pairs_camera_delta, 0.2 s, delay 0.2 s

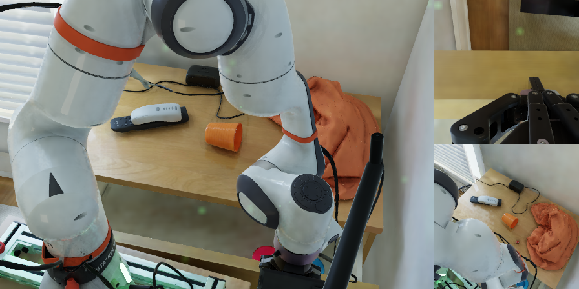R 149 301 1001, -1 65 76, -97 -18 15, 0. Camera 876, 0 -71 -71

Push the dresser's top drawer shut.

position x=+22 y=-39 z=+46 rotation rx=+4.6 ry=+2.0 rz=-1.3 grip=+1
